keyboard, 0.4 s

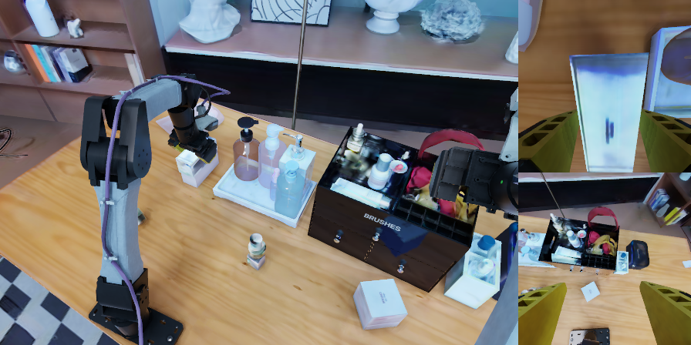R 304 314 272, 32 71 62, 92 -7 -39, 93. L -181 621 665, 7 99 14, 88 0 -48, 70. Camera 705, 0 72 69, 100 0 0

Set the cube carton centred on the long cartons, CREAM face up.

L> d13 r62 s22 i7 e5 l3 z23
